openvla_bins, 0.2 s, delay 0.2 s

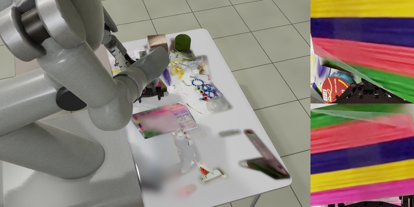R -23 -22 1378, -5 42 90, 98 -14 12, 69. L -62 -110 1457, 54 62 58, -81 57 15, 0. Camera 1101, 0 -62 -78

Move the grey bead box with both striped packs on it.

128 128 128 128 127 128 255 128 128 128 127 128 128 0
